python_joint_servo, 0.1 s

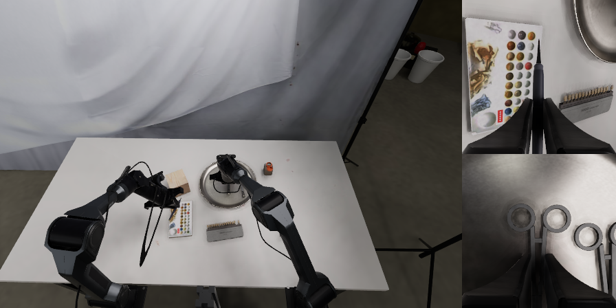R joints 39 144 -116 -12 54 38, 484 -40 17, 30 0 -95, 2 -100 0, 11. L joints -10 99 -58 -34 52 4, 315 164 110, 8 -44 -89, 17 -88 45, 9. Camera -117 -53 956, 63 0 -78, 0 -100 0
right.servo_j([0.675, 2.509, -2.023, -0.202, 0.935, 0.663])
right.gripper.move(0.011)
left.servo_j([-0.179, 1.731, -1.018, -0.593, 0.903, 0.073])
left.gripper.move(0.009)

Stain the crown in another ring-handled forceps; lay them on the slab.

right.servo_j([0.678, 2.463, -2.058, -0.186, 1.008, 0.640])
right.gripper.move(0.000)
left.gripper.move(0.000)
